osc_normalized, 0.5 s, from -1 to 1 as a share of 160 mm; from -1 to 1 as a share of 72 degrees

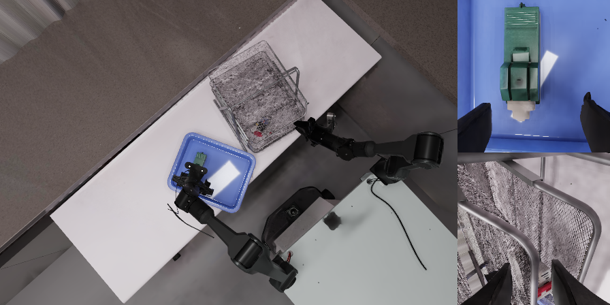R 371 -140 105, 85 16 -50, -51 7 -86, 31. L 482 309 102, 23 -25 -94, -88 -46 -10, 72. Camera 347 258 1288, 11 -10 -99, -67 -75 0

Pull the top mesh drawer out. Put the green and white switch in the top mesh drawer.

[-0.305, 0.050, 0.192, -0.043, -0.019, -0.025, 0.37, 0.005, 0.002, -0.011, -0.004, -0.001, 0.000, -0.43]
